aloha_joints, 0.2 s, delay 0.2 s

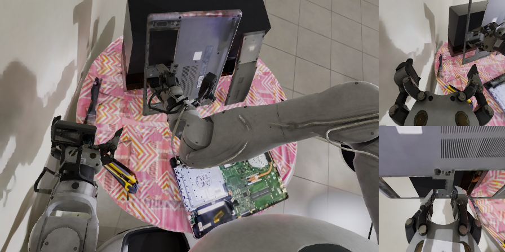R joints -168 97 131 -88 121 -42 -59, 523 76 190, 92 23 -32, -32 -6 -95, 41. L joints 126 -66 -91 -136 72 8 -12, 362 247 234, 96 -14 -24, -15 -99 -3, 121. Camera 138 225 862, 31 -29 -90, -10 -96 28
[2.198, -1.143, -1.584, -2.373, 1.265, 0.137, -0.205, 1.00, -2.938, 1.690, 2.288, -1.528, 2.115, -0.732, -1.026, 0.34]

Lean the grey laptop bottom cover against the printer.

[2.198, -1.143, -1.584, -2.373, 1.265, 0.137, -0.205, 1.00, -2.953, 1.705, 2.273, -1.487, 2.145, -0.730, -0.991, 0.00]
